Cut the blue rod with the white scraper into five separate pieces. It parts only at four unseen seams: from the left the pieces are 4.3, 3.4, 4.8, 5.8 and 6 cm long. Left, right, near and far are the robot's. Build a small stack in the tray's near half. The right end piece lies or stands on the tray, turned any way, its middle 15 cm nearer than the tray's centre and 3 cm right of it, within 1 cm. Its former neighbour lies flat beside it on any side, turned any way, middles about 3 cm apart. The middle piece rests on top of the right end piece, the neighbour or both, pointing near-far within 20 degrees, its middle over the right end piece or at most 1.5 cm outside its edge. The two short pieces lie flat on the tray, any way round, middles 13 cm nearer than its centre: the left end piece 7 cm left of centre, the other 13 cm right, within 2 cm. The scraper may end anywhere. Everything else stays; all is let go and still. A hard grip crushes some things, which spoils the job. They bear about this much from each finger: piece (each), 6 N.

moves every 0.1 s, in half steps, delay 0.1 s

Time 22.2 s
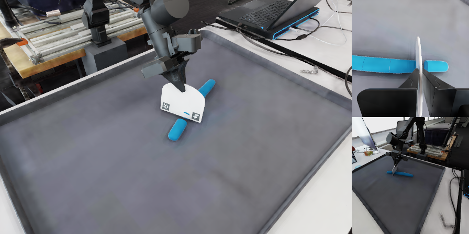C546 R507596365539582458457476413001

R506456509511500495499
R515470529518498489499
R523482546525498486499
R521496546524498488499
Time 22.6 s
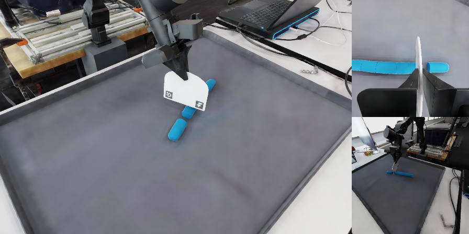C546 R510590370544584468456490411001

R517498537519498491499
R511502518509500496499
R504502507
hold
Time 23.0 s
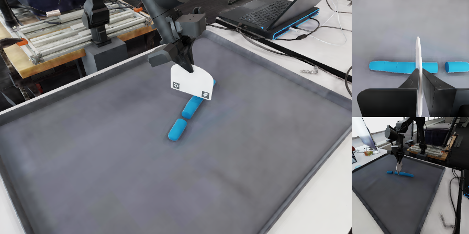C546 R512590375548584475455499410001

hold
hold
hold
R500506500
R500512498
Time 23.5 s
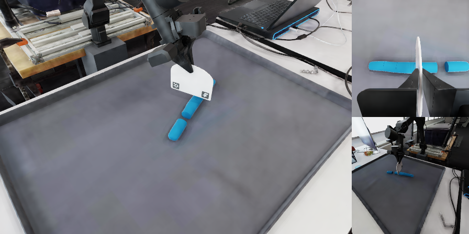C546 R512590375547584475455499411001

R500526500
R500534500
R500536500
R500530500
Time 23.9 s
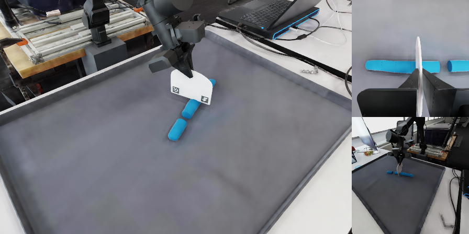C546 R512594375548584475455499411001

R504524509485494508499
R508518517472490513499
R511516528453484520499
R510516535442482524499
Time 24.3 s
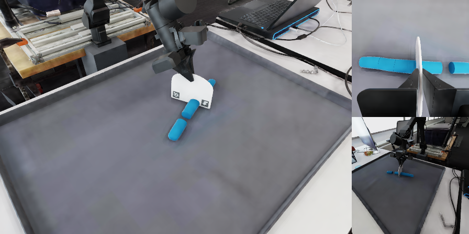C546 R514598378544582463462480410001

R507516539442482522499
R503516536447484519499
R499512523466490512499
R499508513481494509499
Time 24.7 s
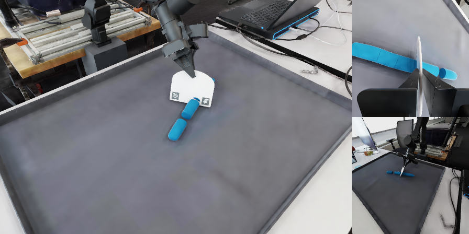C546 R515599384540571442477446419001

R503500503502502500499
R504500501516506496499
R510492500534516488499
R512488497549524480499
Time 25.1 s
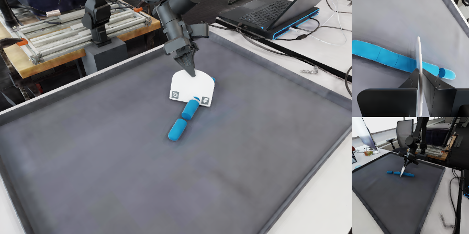C546 R515599384539572442474448418001

R508482498547522480499
R504478499537516485499
R502466500521510493499
R502454500509504496499
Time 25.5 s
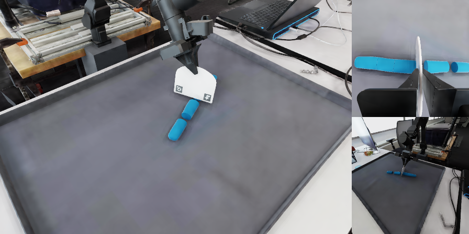C546 R517595384540582460457478413001

R511462520514506490499
R519472535523510484499
R522486538527510485499
R518496533524508488499
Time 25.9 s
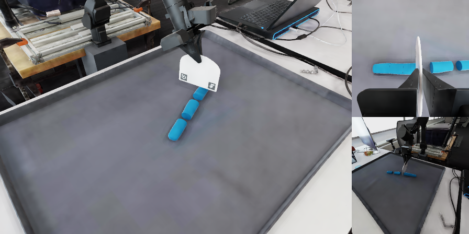C546 R519589389544584468450493414001

R509502519513504495499
R503502505
hold
hold
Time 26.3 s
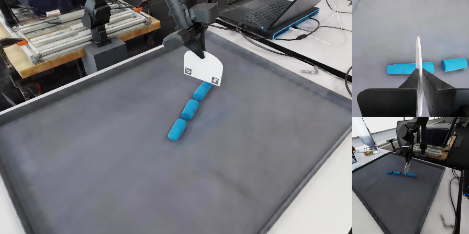C546 R521589391546584472448500415001

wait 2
R498506500
R499512502498498500499
R497526503
R499530502
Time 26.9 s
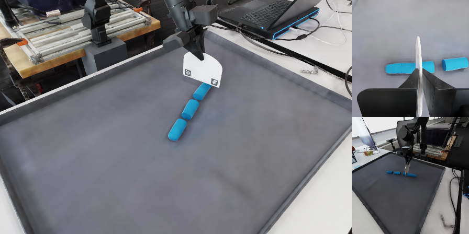C546 R520591392546584472448499414001

R498532500
R502530500
R504524509487494507499
R508518515474488512499
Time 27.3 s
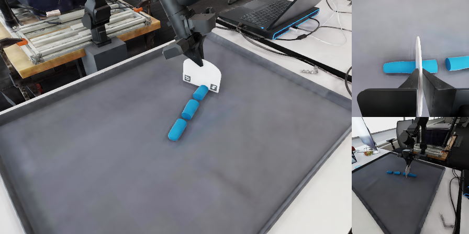C546 R521597392546584471449498414001

R510514526456482521499
R510514535445476528499
R507516535443478526499
R506516534445478521499
